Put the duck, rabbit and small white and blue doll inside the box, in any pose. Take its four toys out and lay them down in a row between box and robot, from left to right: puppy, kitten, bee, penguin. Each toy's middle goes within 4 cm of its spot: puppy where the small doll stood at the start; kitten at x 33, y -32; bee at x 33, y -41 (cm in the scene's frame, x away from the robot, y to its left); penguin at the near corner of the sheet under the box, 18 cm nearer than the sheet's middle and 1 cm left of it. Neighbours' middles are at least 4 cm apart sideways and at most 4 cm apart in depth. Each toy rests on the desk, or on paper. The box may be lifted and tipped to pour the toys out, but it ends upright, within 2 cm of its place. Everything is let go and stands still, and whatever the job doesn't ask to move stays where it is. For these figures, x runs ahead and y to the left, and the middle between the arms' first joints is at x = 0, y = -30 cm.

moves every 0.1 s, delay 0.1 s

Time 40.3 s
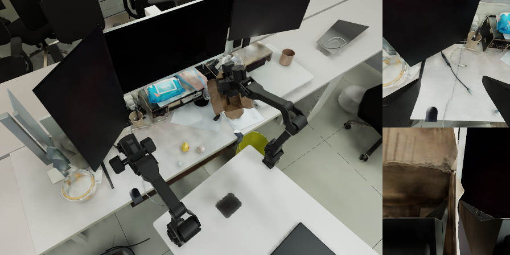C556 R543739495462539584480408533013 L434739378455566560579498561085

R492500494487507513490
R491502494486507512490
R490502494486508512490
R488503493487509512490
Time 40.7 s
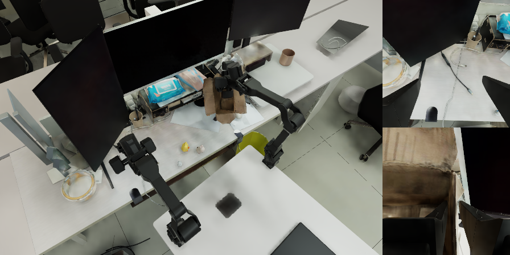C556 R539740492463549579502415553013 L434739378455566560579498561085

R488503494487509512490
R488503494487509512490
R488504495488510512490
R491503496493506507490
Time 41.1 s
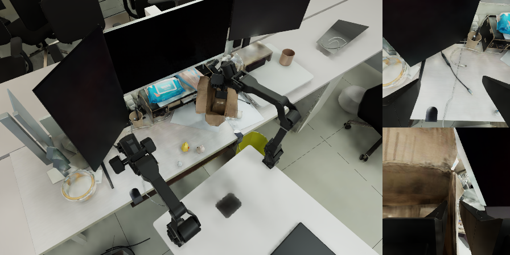C556 R534741490465556575523428565013 L434739378455566560579498561085

R492504497492506507490
R490504496490508509490
R492503496492506507490
R492505498494505506490
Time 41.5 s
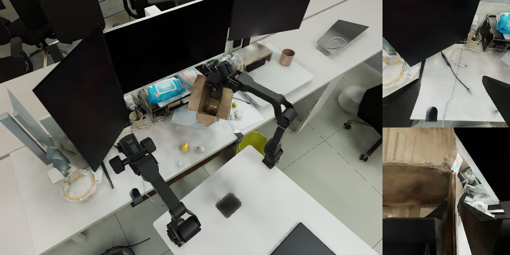C556 R531742488466560572536437569013 L434739378455566560579498561085

R491508500493505507490
R489509499491505509490
R491511500493504506490
R492512501495502504490
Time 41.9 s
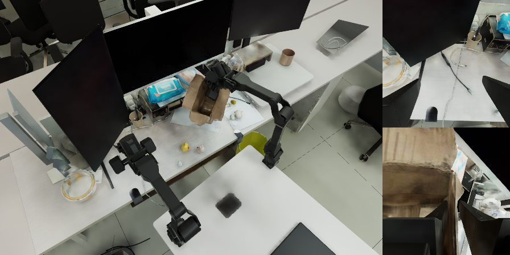C556 R527745488465563569546447572013 L434739378455566560579498561085

R492514502495501504490
R493513503495501504490
R492513502495501504490
R493514502496502504490
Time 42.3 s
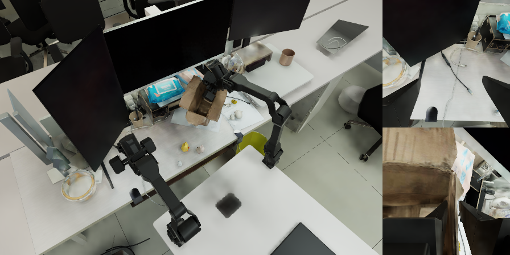C556 R524751489462566565550456575013 L434739378455566560579498561085

R495512502496502503490
R494512501497502503490
R494512502497502503490
R494514502497503503490
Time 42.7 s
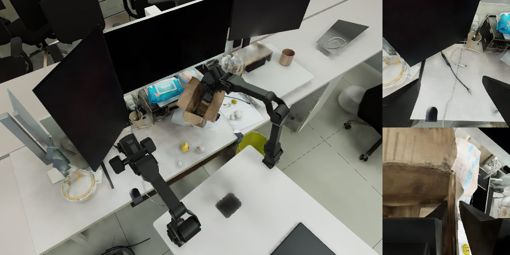C556 R522755489461567563553460575013 L434739378455566560579498561085

R494514502498502503490
R495514503498503503490
R494514502497503503490
R494514502497503503490
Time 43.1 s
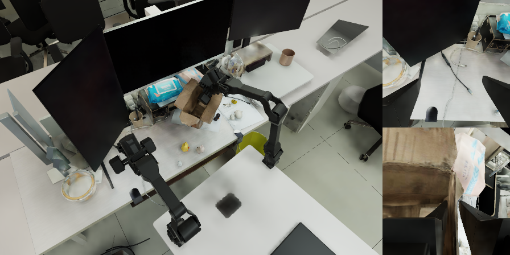C556 R519760490461567563558465574013 L434739378455566560579498561085

R494513502498502502490
R495513502498502502490
R495514502498502502490
R496515502499502502490
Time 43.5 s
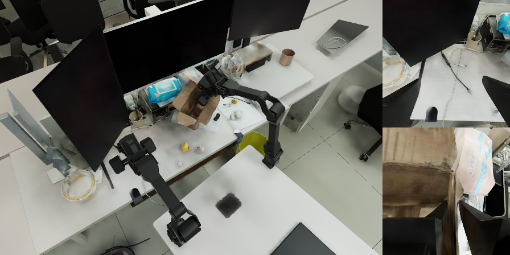C556 R517765491461568562561469573013 L434739378455566560579498561085

R495514502499502502490
R496513502499503502490
R497511502499502502490
R497510501499501501490
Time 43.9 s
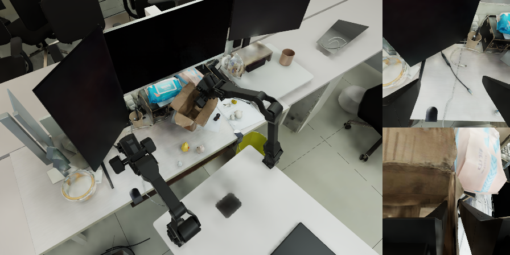C556 R515771492460568562564472572013 L434739378455566560579498561085

R498509501
R498509502
R499509502
R499508501
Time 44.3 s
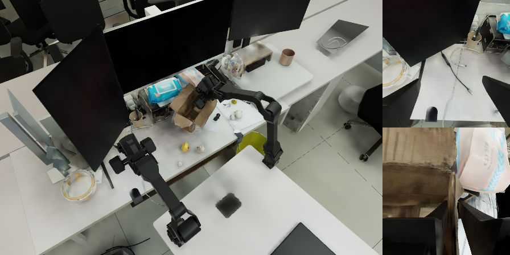C556 R514774492460568562565472571013 L434739378455566560579498561085

R499507501499501500490
R499506502
R499504502
R499504501
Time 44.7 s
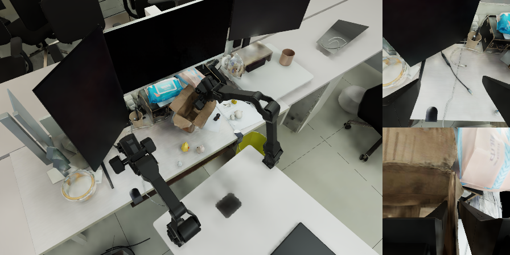C556 R514777493461568562565473571013 L434739378455566560579498561085

R499505501
R499505501
R500505501
R500504501
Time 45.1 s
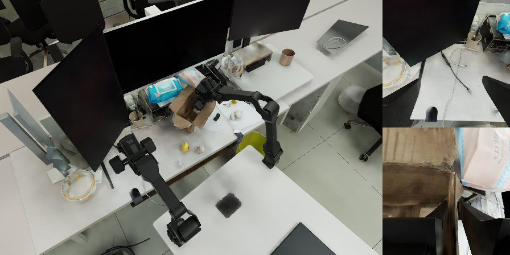C556 R513778493461568562565473571013 L434739378455566560579498561085

R500505501
R499505501
R499505501
R500505501
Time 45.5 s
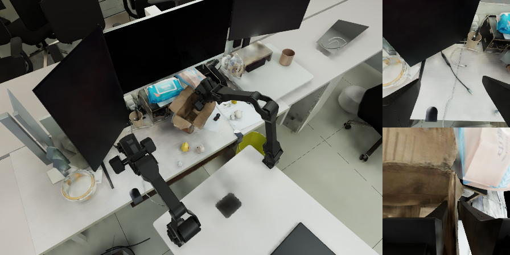C556 R513780494461568562565473571013 L434739378455566560579498561085

R500504500
R500503500
R500502500
hold
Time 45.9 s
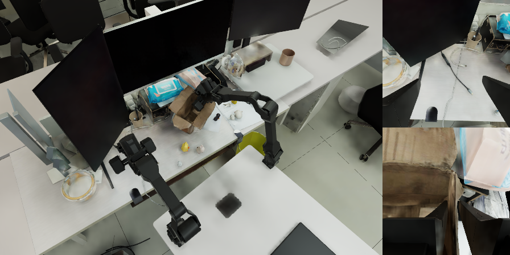C556 R513781494460568562565473571013 L434739378455566560579498561085

hold
hold
R500500499500500500527
R500500499500500500527
R501502500500500500524
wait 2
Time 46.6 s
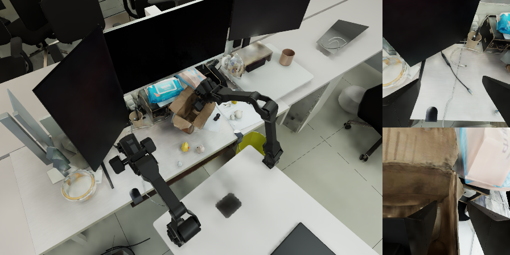C556 R513781494460568562565473571040 L434739378455566560579498561085

hold
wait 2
R505486494
R510473489499501500500
R518463486497502499500
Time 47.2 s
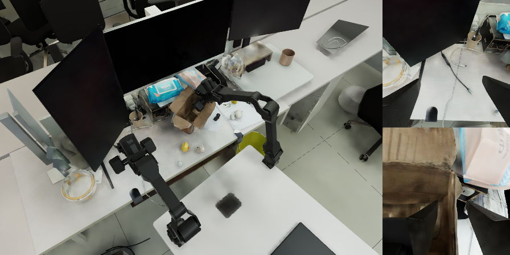C556 R515776492461568562565473571039 L434739378455566560579498561085

R523458485497502499500
R531459487497502499517
R536462490496502499517
R523478495497502499508
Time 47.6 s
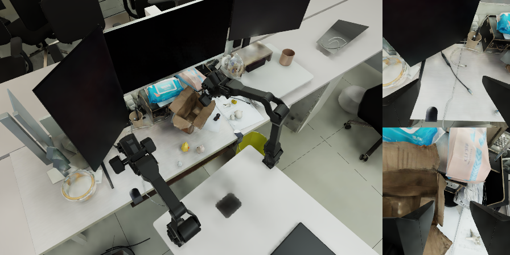C556 R525762487464571560567475570054 L434739378455566560579498561085

R507491498
hold
hold
hold
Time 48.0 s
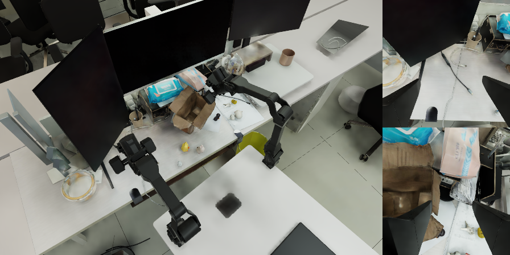C556 R528758486464573559567477570056 L434739378455566560579498561085

hold
R512507500497502500500
R543526496488509497500
R576546487477517494500
R591553473470522494500
R582547464471522496500
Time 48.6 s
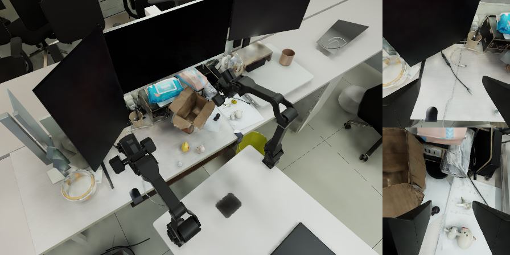C556 R549770483477585547577487562056 L434739378455566560579498561085

R553529470480516499500
R521512485491507500500
R504502497
hold
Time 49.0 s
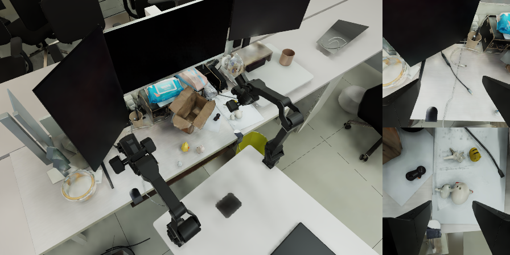C556 R567780473486595529588498548056 L434739378455566560579498561085

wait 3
R499500500
R498501500498503501500
R496502501496506502500
R493502502495509504500
R491504502493512505500
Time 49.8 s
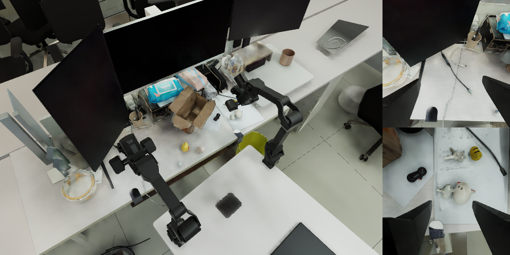C556 R566780474486595527590501543056 L434739378455566560579498561085

R490505503492515506500
R488506503490517506500
R486506503489519506500
R486507503488521505500
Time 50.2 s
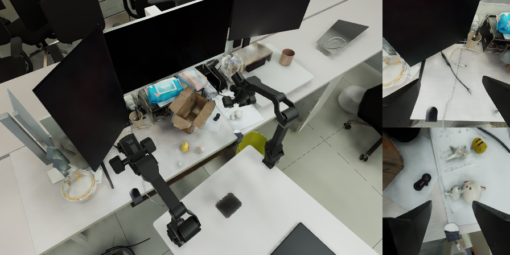C556 R561782475483597518597514519056 L434739378455566560579498561085

R485508502487522505500
R485509502486523505500
R484510503485524505500
R484511503485524504500
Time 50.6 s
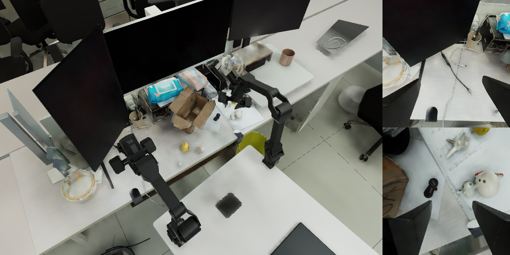C556 R556785476481598508597520488056 L434739378455566560579498561085

R484511503485524503500
R485510502485524502500
R486510501485524501500
R486511501486523500500
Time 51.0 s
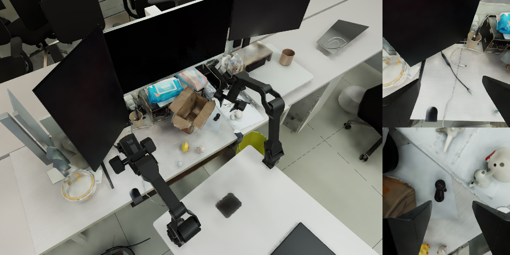C556 R550790478478597495586517453056 L434739378455566560579498561085

R487511501487521499500
R489509501488519499500
R490508500489516499500
R491507501491514499500
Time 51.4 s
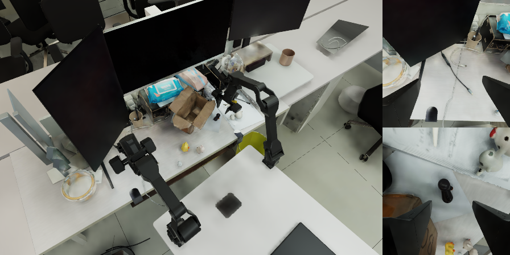C556 R546794478476596485569506428056 L434739378455566560579498561085

R493507500492512499500
R495505500494509499500
R497503500496505499500
hold
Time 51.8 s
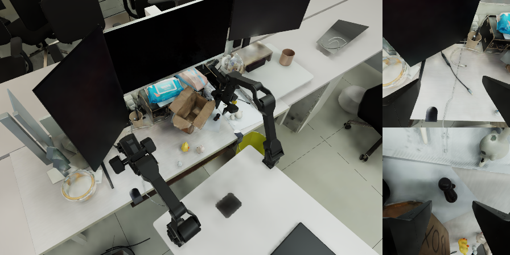C556 R543796478475594479558497418056 L434739378455566560579498561085

hold
hold
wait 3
R498505497500500500506
R494508495501500501506
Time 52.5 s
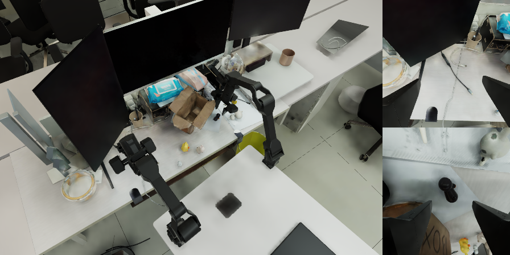C556 R543797478475594479557497418057 L434739378455566560579498561085

R494510494
R496506497
R498506498
R498507497
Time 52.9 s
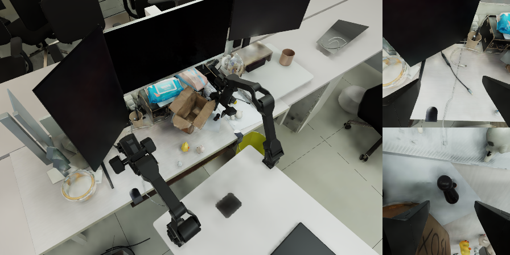C556 R541800476474594479557498418062 L434739378455566560579498561085

R498508497
R498508497
R498506499
R498506498
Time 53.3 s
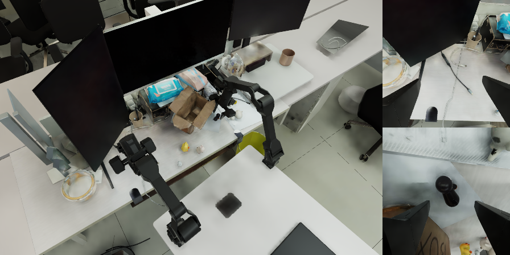C556 R540803475474594479557498418062 L434739378455566560579498561085

R498506499
R499505499
R499505499
R499505499
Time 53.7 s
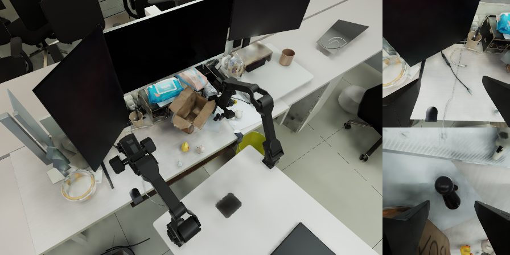C556 R539805475474594479557498418062 L434739378455566560579498561085

R499505499
R499504499
R499505499
R500503499
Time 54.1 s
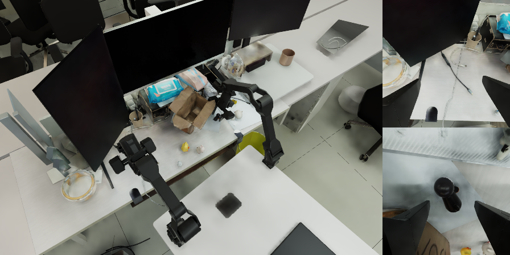C556 R539806475474594480557498418062 L434739378455566560579498561085

R500504499
R499504499
R498504499
R499504499
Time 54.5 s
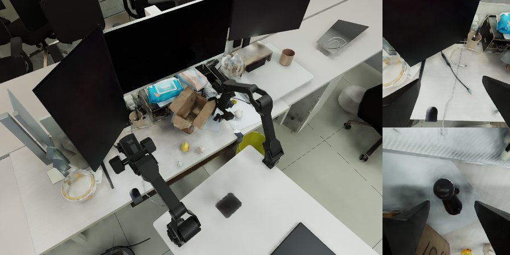C556 R538808474474594480557498418062 L434739378455566560579498561085

R499504499
R500504499
R500502500500500500495
R500501499499500499495
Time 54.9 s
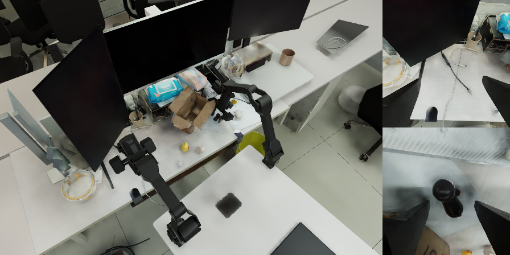C556 R538809474474594480557498418060 L434739378455566560579498561085

R500500500500500500490
R500499500500500500490
R501500500500500500490
R500500501500500500490
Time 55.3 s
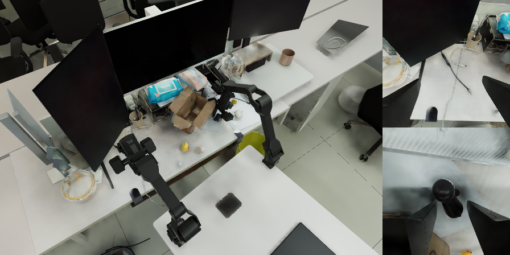C556 R538809474474594479557497418042 L434739378455566560579498561085

R500500500500500500490
R500500500500500500490
R501500500500500500490
R500500500500500500490
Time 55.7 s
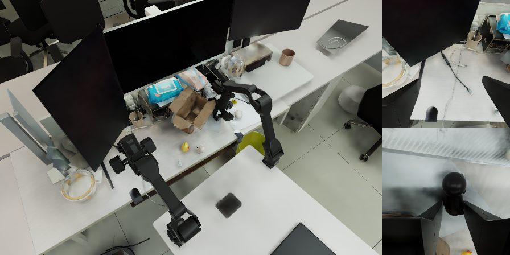C556 R538809474474594479557497418025 L434739378455566560579498561085

R500500499500500500490
R500500500500500500495
R500500500500500500490
R500500500500500500495
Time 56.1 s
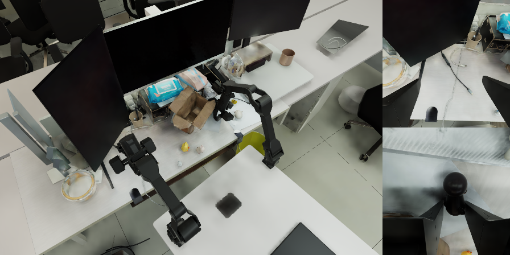C556 R538809474474594479557497418024 L434739378455566560579498561085

R500500500500500500495
R500500500500500500495
R500500500500500500505
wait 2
R504484500503505504500
R508468499507509507500
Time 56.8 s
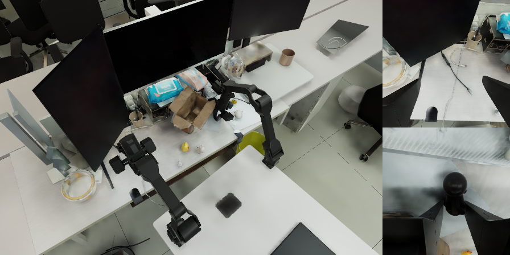C556 R538808474474594480557498418024 L434739378455566560579498561085

R520462491508514508500
R530465483507516508500
R522481481503512505500
R508495484500507503500
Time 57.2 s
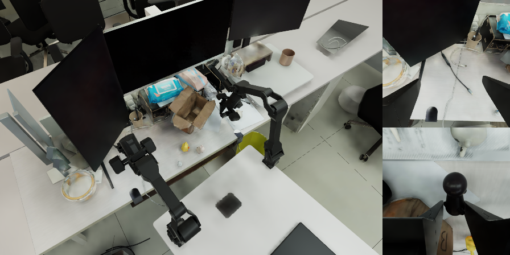C556 R546795470462592495540512409024 L434739378455566560579498561085

R500501485499505501500
R501501485499505501500
R502501485499505501500
R501501485499505501500
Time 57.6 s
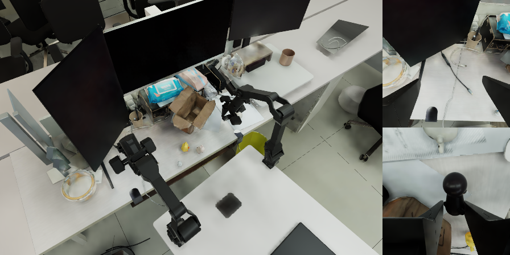C556 R547794464460592498533512406024 L434739378455566560579498561085

R501501485499505501500
R501500487500504501500
R498504489499504500500
R493506491498505499500
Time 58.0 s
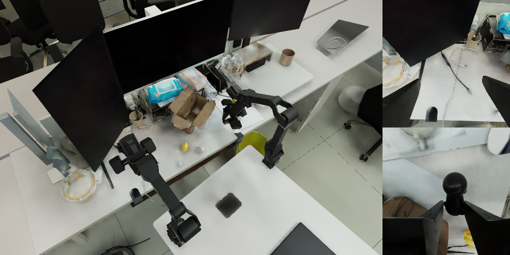C556 R548795458459591500527512404024 L434739378455566560579498561085

R491507490497505498500
R492507490497505498500
R492507490497505499500
R492508490497505499500
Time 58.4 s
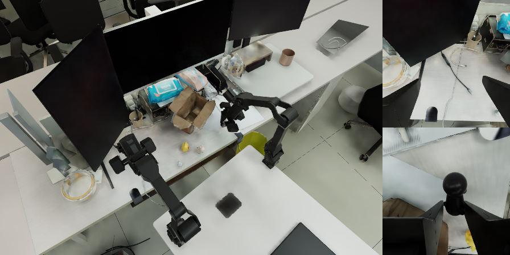C556 R544797454460592499521508402024 L434739378455566560579498561085

R493507492498504499500
R494509494498504498500
R494512496497505497500
R493513497497505497500
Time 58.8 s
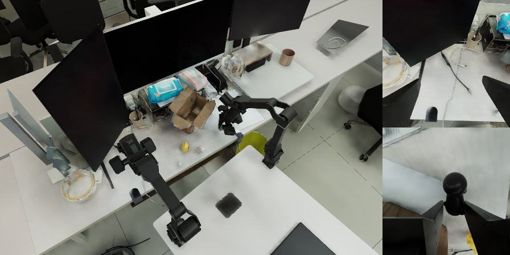C556 R541801451462593499515505401024 L434739378455566560579498561085

R493513497497505497500
R495508499498503498500
R498509499498502498500
R499512500498502497500
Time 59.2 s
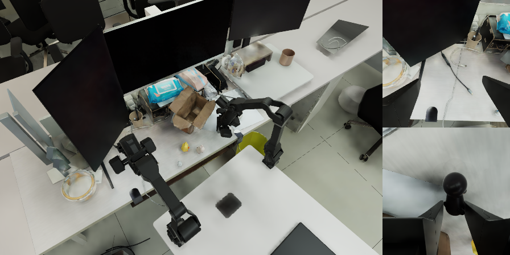C556 R539805450466594497509501400024 L434739378455566560579498561085

R499510500498502497500
R499505500
R500503501
R501503499500500500520
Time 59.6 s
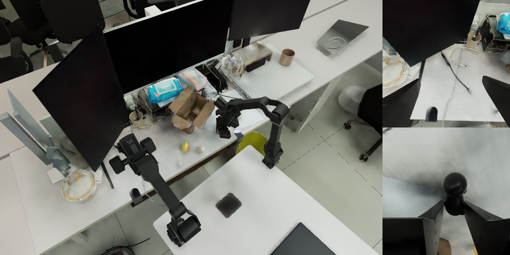C556 R539808450468595496508499400024 L434739378455566560579498561085

R500501500500500500520
R500501500500500500513
hold
hold
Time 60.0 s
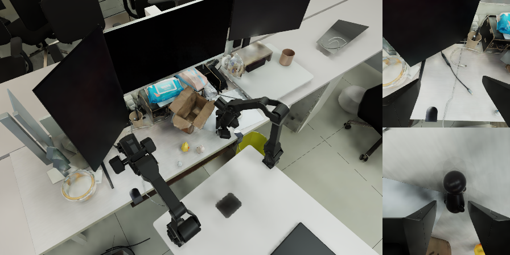C556 R539809450468595496508499400043 L434739378455566560579498561085

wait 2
R502487494503496499500
R504474489507492499500
R503465479511489500500
R503462470512487500500
